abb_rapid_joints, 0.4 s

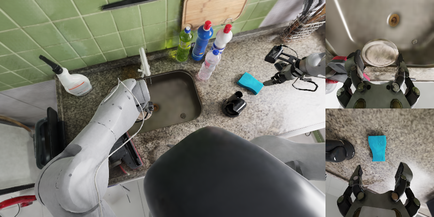R joints 127 -56 -152 -108 16 -42 33, 207 -575 273, 34 9 -94, 25 -97 0, 98. L joints 139 96 -133 -79 -76 30 -48, 414 -16 174, 0 -1 -100, -27 -96 1, 92. Camera 191 17 956, 23 -15 -96, -56 -83 0
T_ROB_R: MoveAbsJ [127.1,-56.5,-152.1,-108.4,16.3,-42.1,32.6], vmax, fine, tool0;
T_ROB_R: g_MoveTo 97.8;
T_ROB_L: MoveAbsJ [138.8,95.7,-132.7,-79.1,-75.5,29.6,-48.2], vmax, fine, tool0;
T_ROB_L: g_MoveTo 91.7;

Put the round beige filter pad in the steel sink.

T_ROB_L: MoveAbsJ [155.9,100.8,-127.3,-67.6,-73.2,26.7,-41.6], vmax, fine, tool0;
T_ROB_L: g_MoveTo 75.2;
